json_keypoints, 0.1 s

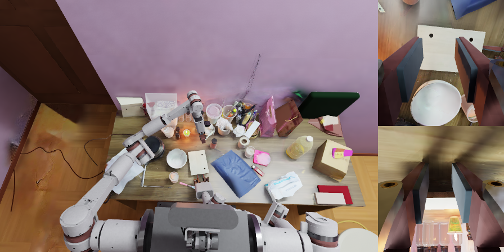R 325 -13 20, 67 12 -73, -17 98 0, 21. L 482 -15 197, -19 -18 -96, -93 -27 24, 29. Camera 2 24 1264, 46 3 -89, 5 -100 -1
{"right": {"points": [245.2, -26.9, 107.8, 329.0, -32.9, 19.7, 321.9, 7.5, 19.7]}, "left": {"points": [505.5, 6.7, 312.5, 459.6, -21.8, 202.6, 505.2, -8.7, 191.0]}}

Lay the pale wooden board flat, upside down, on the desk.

{"right": {"points": [227.6, -31.5, 106.6, 312.4, -36.2, 19.4, 304.9, 3.3, 19.4]}, "left": {"points": [505.5, 6.6, 312.7, 460.1, -21.8, 202.7, 504.9, -8.9, 191.4]}}
